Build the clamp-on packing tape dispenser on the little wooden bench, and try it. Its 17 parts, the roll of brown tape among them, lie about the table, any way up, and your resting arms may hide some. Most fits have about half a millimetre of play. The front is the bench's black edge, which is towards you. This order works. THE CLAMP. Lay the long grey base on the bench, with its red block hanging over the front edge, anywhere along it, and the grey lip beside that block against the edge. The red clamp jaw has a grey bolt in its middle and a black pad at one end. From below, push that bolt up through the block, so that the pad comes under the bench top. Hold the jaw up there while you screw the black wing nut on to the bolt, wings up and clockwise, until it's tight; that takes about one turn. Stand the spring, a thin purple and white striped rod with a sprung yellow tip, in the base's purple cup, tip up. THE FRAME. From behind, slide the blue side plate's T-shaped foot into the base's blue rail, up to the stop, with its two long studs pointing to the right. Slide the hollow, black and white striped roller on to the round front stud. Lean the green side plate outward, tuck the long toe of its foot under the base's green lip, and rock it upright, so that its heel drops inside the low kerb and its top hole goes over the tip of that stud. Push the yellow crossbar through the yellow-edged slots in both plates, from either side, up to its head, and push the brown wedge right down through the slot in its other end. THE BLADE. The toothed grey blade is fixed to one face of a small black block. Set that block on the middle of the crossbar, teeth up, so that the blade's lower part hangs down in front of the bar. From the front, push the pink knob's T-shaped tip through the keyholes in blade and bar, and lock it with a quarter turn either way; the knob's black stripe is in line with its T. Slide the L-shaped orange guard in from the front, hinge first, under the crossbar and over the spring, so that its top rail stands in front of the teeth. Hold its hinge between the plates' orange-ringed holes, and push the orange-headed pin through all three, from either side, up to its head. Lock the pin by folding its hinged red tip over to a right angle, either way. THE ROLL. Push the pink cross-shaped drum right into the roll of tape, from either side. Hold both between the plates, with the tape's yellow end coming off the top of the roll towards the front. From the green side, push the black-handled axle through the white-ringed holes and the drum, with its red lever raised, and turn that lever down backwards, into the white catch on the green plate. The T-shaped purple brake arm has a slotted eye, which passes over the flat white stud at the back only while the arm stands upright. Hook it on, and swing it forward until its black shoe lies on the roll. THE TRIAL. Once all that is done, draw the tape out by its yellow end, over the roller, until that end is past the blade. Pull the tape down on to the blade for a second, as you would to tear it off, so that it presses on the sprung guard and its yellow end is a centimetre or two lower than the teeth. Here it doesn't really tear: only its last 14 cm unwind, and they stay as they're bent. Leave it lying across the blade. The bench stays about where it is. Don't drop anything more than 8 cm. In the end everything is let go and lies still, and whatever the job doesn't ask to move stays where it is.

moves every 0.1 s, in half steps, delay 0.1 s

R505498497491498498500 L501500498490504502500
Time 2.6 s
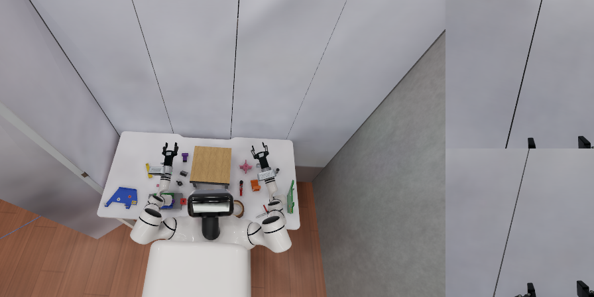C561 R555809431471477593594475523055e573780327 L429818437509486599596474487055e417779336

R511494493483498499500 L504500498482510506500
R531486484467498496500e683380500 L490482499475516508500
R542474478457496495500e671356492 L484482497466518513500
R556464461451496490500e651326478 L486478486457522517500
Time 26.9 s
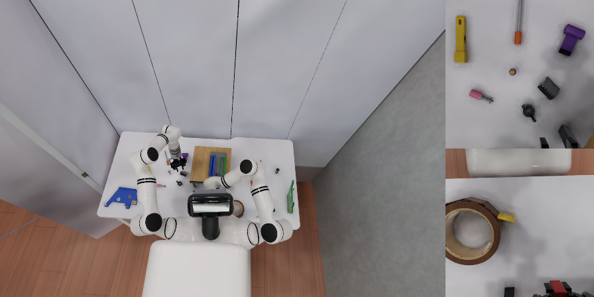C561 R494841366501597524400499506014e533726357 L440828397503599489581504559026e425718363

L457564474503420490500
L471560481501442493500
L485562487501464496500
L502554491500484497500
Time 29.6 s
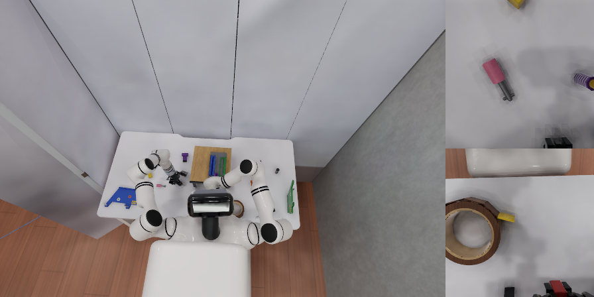C561 R494841366501597524400499506014e533726357 L434862393512599494546500589005e418741362

L500500500500500500495
L500500500500500500496
L500500500500500500496
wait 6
L500478500
L500454500
L501430508500484506495
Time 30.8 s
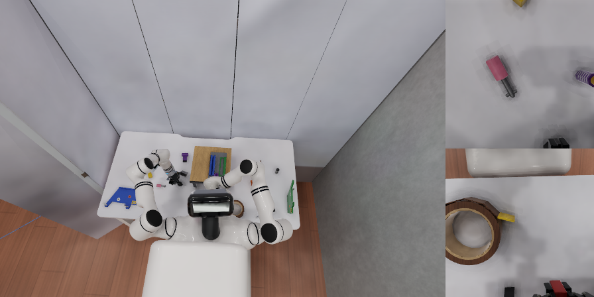C561 R494841366501597524400499506014e533726357 L434858392512599493546501589005e418736362

L500418513499466510495
L513418519501436517495
L522426521501408524495
L540432518504404524495
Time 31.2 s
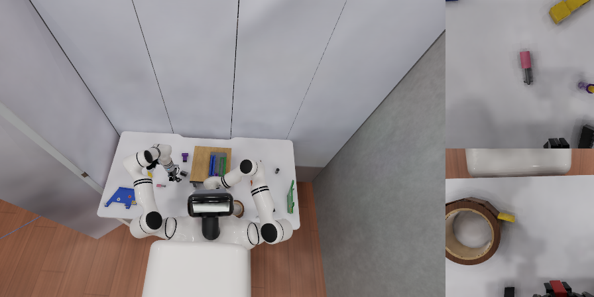C561 R494841366501597524400499506014e533726357 L434844393502600494495506600005e425721363

L542440515506404524495
L546446507508406522495
L546448504510404522495
L546452502515402520495e571474484
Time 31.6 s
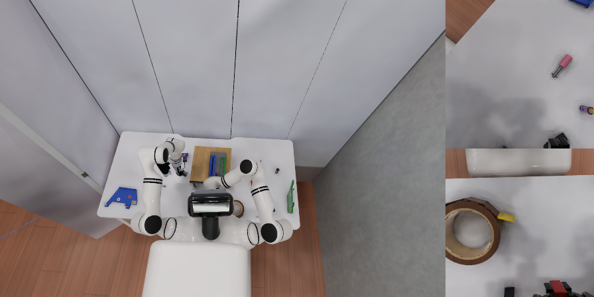C561 R494841366501597524400499506014e533726357 L440832395487599495425494566006e443711362

L546454504519402518495e559482482
L537458502520402517495
L543460499522400514495
L548464493525400511495
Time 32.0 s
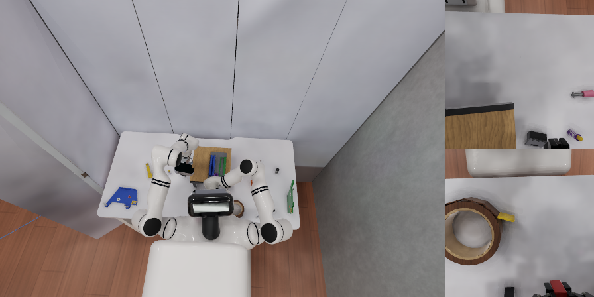C561 R494841366501597524400499506014e533726357 L448824395478598496403478489006e456708359

L549466491524400509495
L550470490523400506495e530496483
L547472490525400505495e520494485
L544474488523400504495
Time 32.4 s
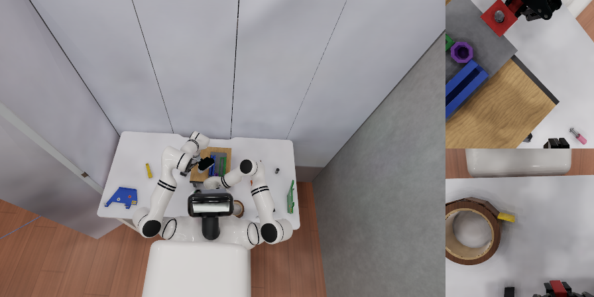C561 R494841366501597524400499506014e533726357 L459817392476597496452484414006e464707354

L548476486524398502495
L551482483521398500495
L552482481521398497495
L552484481518398497495
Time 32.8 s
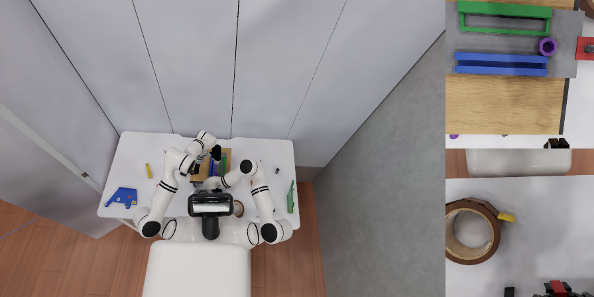C561 R494841366501597524400499506014e533726357 L468814389480598494521499402005e466705353

L552486481515398494495
L551488480514396493495
L549488479511394493495
L551492480506396492495
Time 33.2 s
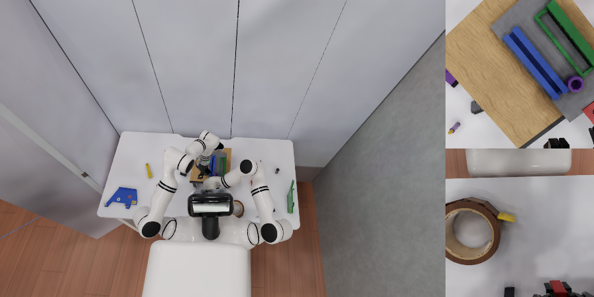C561 R494841366501597524400499506014e533726357 L481811383491599491591505458006e465702352

L549496481504396493495
L542500481501406493495
L537502481498416493495
L529508488497430495495
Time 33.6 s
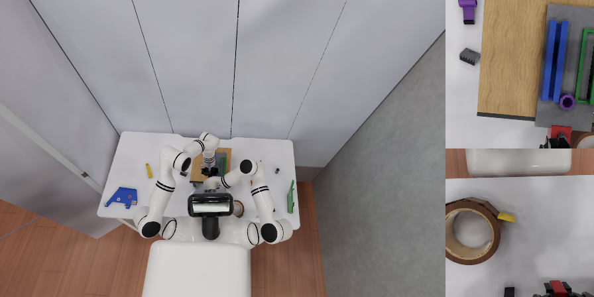C561 R494841366501597524400499506014e533726357 L489811379502599489598501521005e462701352

L521516491495446496495
L509528492497472497495
L501536496
L498524496
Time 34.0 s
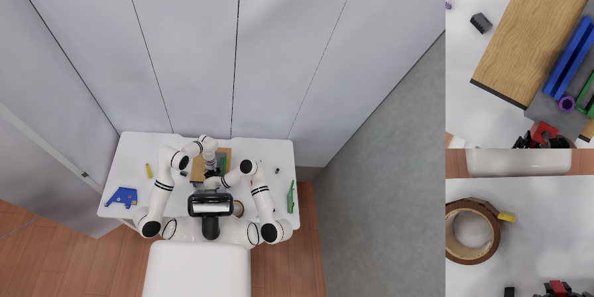C561 R494841366501597524400499506014e533726357 L492816379507599489590499544006e460702354

L498510496e489510509
Le488506508
L495500503
L497500503
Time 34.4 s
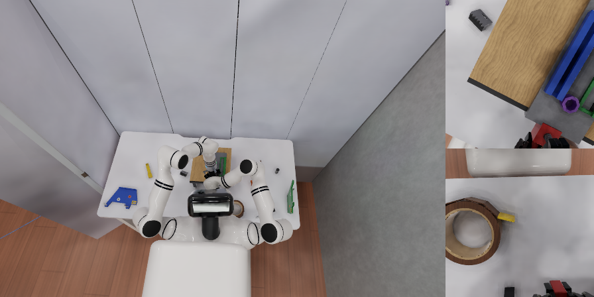C561 R494841366501597524400499506014e533726357 L492817378506599488590499544006e460703355

hold
hold
hold
hold
hold
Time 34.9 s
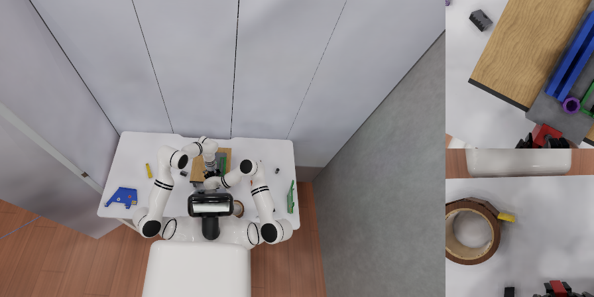C561 R494841366501597524400499506014e533726357 L492817378506599488590499544006e460703355

L500504500
L501510498
L501514498502500501495
L501514496
L500516494e486516514
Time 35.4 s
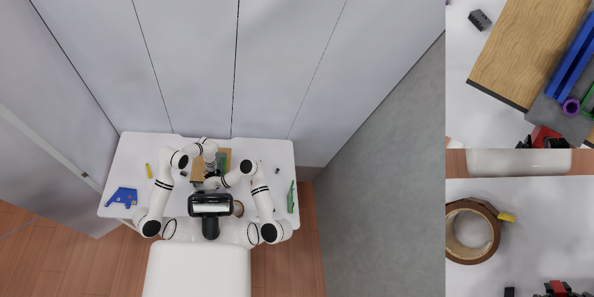C561 R494841366501597524400499506014e533726357 L493820378506599489590499544006e459705356

L500512497e479516516
L492508504
L496504502
L499502502
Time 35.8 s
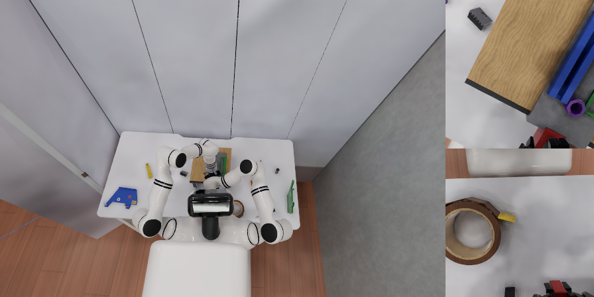C561 R494841366501597524400499506014e533726357 L492821378506599489590500544006e457707358

L500504500e487510510
L500504500e485512511
L493506502
L497506500
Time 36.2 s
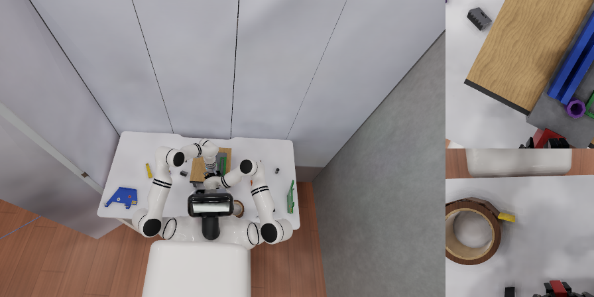C561 R494841366501597524400499506014e533726357 L492822378506599489590500544006e455708359

L497506500
L497506500
L497506500
L497504500
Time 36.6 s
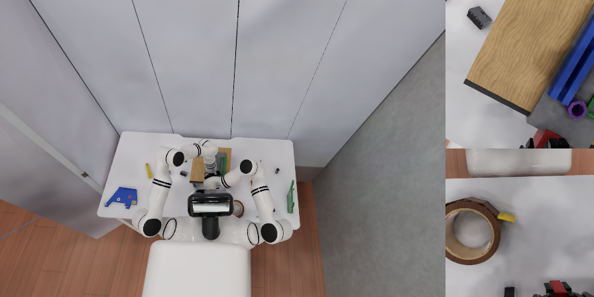C561 R494841366501597524400499506014e533726357 L492822378506599489590499544006e455708359

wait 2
L500502500500516503495
L502502501499532502495
L504502501499534502495
L503502500500532500495
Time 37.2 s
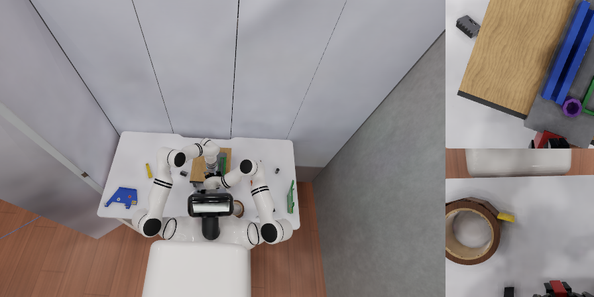C561 R494841366500597524400499506014e533726357 L493823378503599488597500524006e457711359

L503502500500534500495
L503500500499534502495
L503502500499534502495
L503502500500534500495
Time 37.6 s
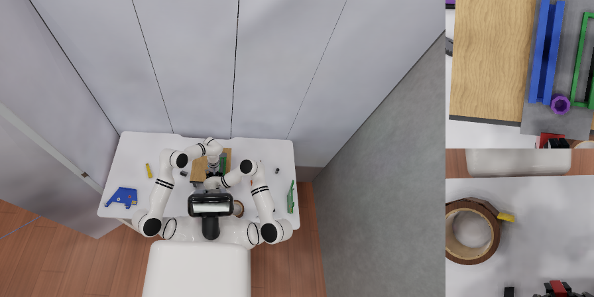C561 R494841366500597524400499506014e533726357 L494823378500599487600500501006e459713359

L503502500500534500495
L503502500499534502495
L504502498500532503495
L504502498502532501495
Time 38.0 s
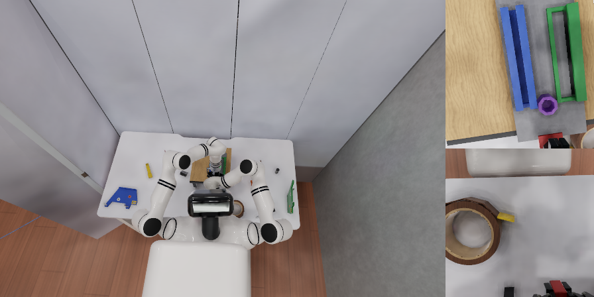C561 R494841366500597524400499506014e533726357 L495823378497599487597500476006e461716359

L504500498500536500495
L503500497500536500495
L501500498502518501495
hold
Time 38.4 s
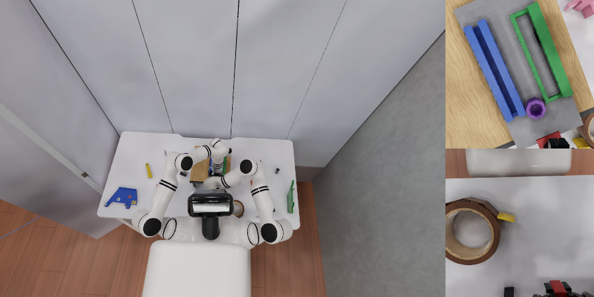C561 R494841366500597524400499506014e533726357 L496823378495599488590500456006e463717358

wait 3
R500502500
R500504500
R500506500
R500500500
hold
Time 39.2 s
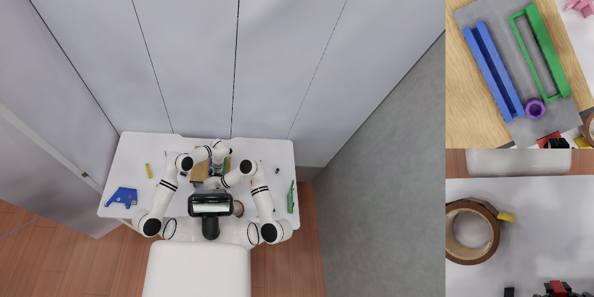C561 R494841366501597524400499506014e533726356 L496823378494599489589500455006e463717358

hold
hold
R500500500500500500515
R500500500500500500515
R500502500500500500512
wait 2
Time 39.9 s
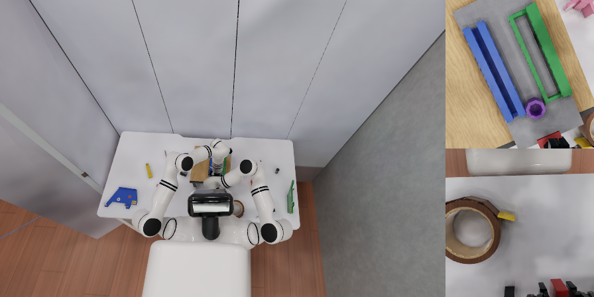C561 R494841366501597524400499506027e533726356 L495823378494599489589500455006e463717358

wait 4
R500490497
R500480494
R502466491
R505458491
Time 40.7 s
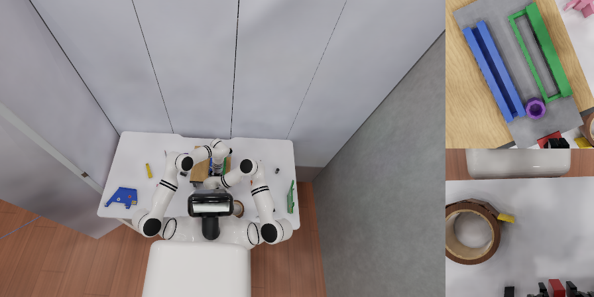C561 R494837364501597523400499506027e536723357 L495823378494599489589500455006e463717358

R514472493497508513500
R519490495495514525500
R528498498494516526500
R524498496494516526500
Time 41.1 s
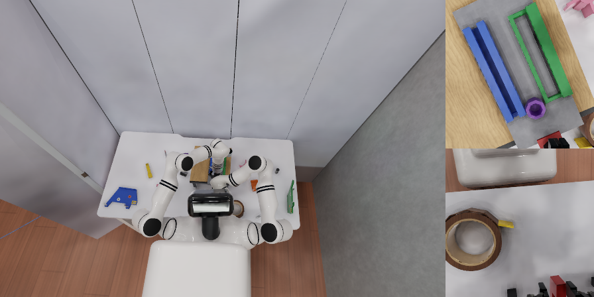C561 R496835362489597521402486514027e546721358 L495823378494599489589500455006e463717358

R534502497491520532500
R541504495488522537500
R558506494484530544500
R563506493482536553500
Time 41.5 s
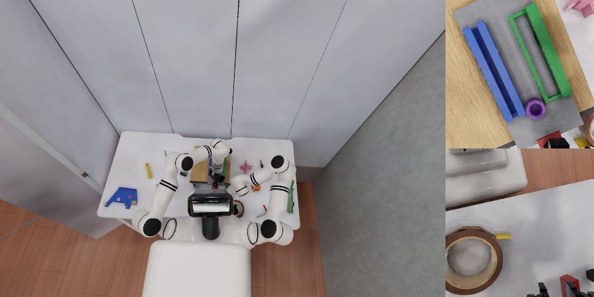C561 R502835361465592516413461530027e573726353 L495823378494599489589500455006e463717358

R577510492479540553500
R580510494479542553500
R584506500476546553500
R584504500475546555500
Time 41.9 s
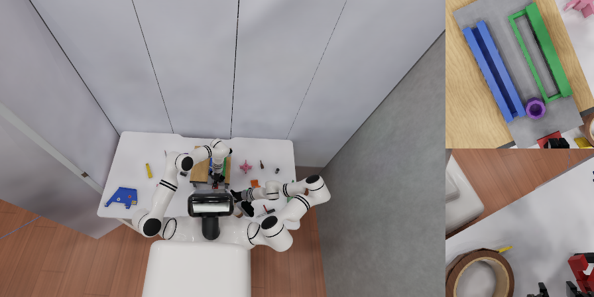C561 R516837359435574516446440559027e601734335 L495823378494599489589500455006e463717358

R583494510475550555500
R583488510474554556500
R580468523478562552500
R577454533479566547500
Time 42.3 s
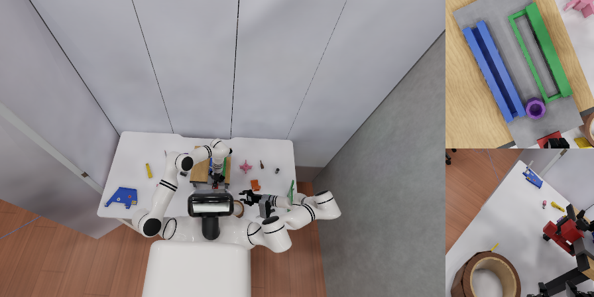C561 R533833362420549535500442581027e609740322 L495823378494599489589500455006e463717358

R554438551486560535500
R534430560493552520500
R509430552498540512500
R499444541499530504500
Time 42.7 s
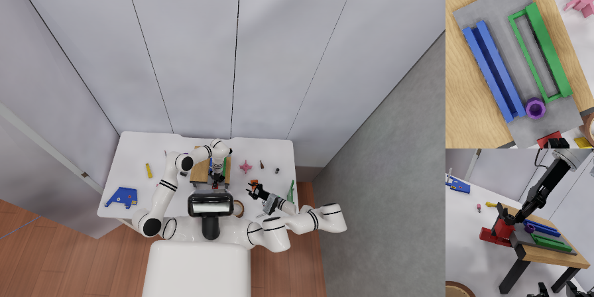C561 R540819374430537561540449576027e612740311 L495823378494599489589500455006e463717358

R494460529499522504500
R493472520499516504500
R496490507499508502500
R499496502
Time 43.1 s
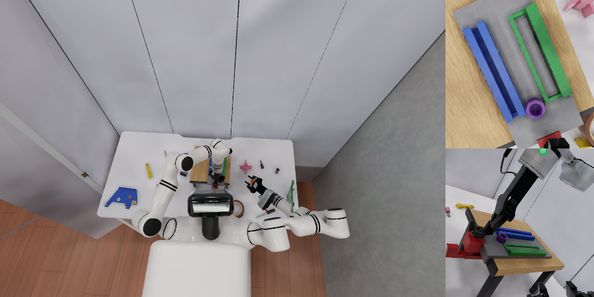C561 R538812379437535569550450571027e614738307 L495823378494599489589500455006e463717358

hold
hold
hold
L501500498499522502495
L505500497497544500495
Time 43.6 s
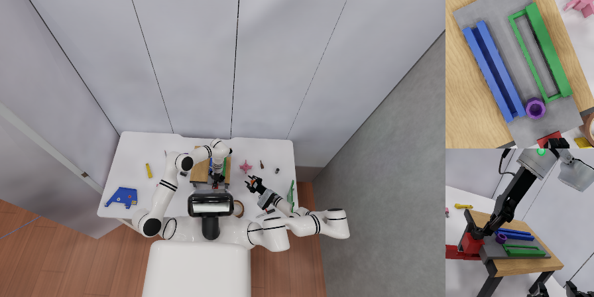C561 R539812379437535569550450571027e614738307 L495823378493599489586500449005e464717358

L508502494500562500495
L506502492500574500495
L508502491500586500495
L506502487502594501495
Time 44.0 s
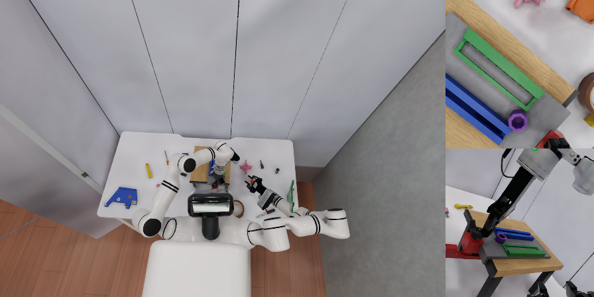C561 R539812379437535569550450571027e614737307 L497823376489599493547499412005e466717356

L503502487503598500495
L502500488501598498495
L501498490500596500495
L498498490500596500495e495468493
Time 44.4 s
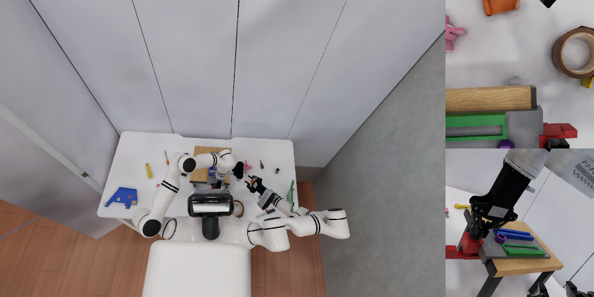C561 R539812379437535569550450571027e614737307 L497824372487599503465498406005e466712355

L494500492501598498495e488466495
L494498492501596498495
L491498495501596498495
L490498497501596498495
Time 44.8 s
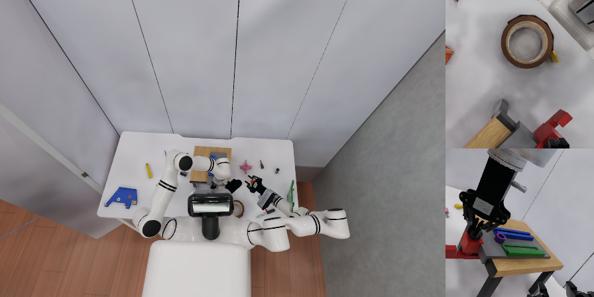C561 R539812379437535569550450571027e614737307 L495824370492599510415498448005e462708356

L487500500500596497495
L487500503498596499495
L486500507498594499495e457490511
L488500505500594497495e454492511
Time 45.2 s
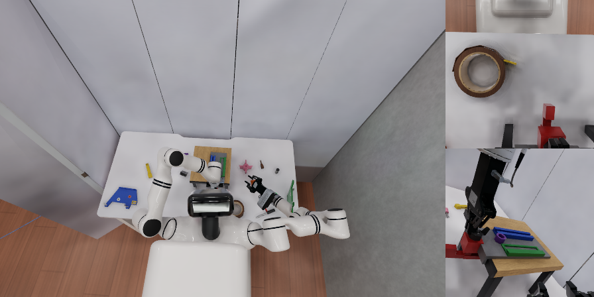C561 R539812379437535569550450571027e614737307 L492824370501599512402498521005e453706358

L489500509500594497495
L488502511500594497495
L488502514498592499495
L488502514498592499495
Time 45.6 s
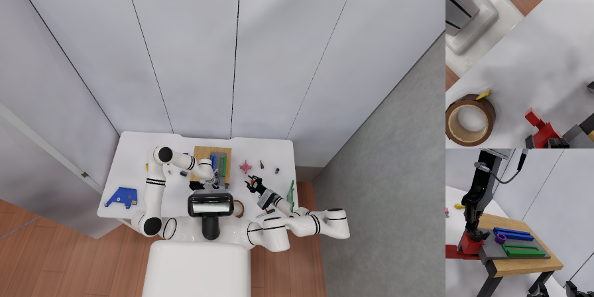C561 R539812379437535569550450571027e614737307 L491824372509599507444499583005e443708361

L492502516498588499495
L492502516498590499495
L496504515497578500495
L497504513497562500495e496524505
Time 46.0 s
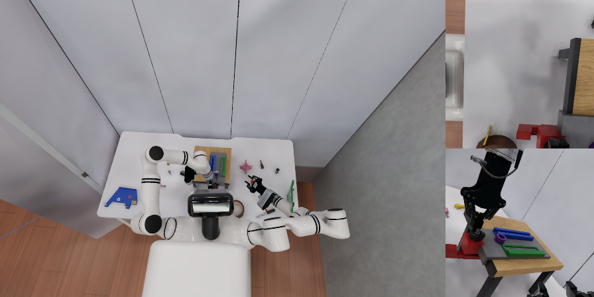C561 R539812379437535569550450571027e614737307 L490824374512599499510500599006e436714364

L499504510500550500495e503516503
L502502507500538500495
L502502504500520500495
hold
